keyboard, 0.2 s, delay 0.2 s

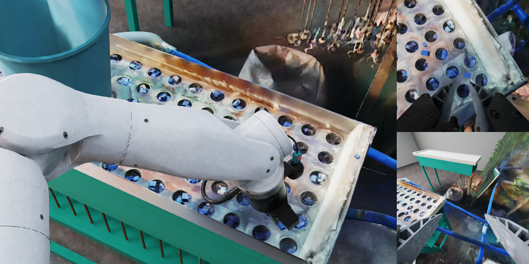R 471 626 411, 7 59 81, 100 -2 -7, 82. L 120 821 440, 22 97 11, 54 -3 -84, 26. Camera 865, -1 79 61, 100 2 0

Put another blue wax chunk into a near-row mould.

L> d5 f1 s1 i1 e1
